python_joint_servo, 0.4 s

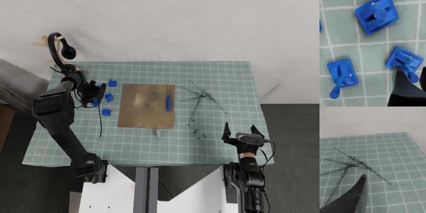R joints -5 0 2 4 21 -1, 174 -308 199, 93 -8 -35, -8 -100 0, 100. L joints 12 114 -67 0 46 111, 346 379 43, 1 0 -100, -99 14 -1, 25. Camera -39 16 910, 38 1 -92, 3 -100 0
right.servo_j([-0.080, 0.007, 0.038, 0.071, 0.364, -0.012])
right.gripper.move(0.100)
left.servo_j([0.211, 1.989, -1.173, 0.007, 0.799, 1.929])
left.gripper.move(0.025)

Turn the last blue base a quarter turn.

left.servo_j([0.210, 2.010, -1.170, 0.012, 0.780, 1.920])
left.gripper.move(0.003)
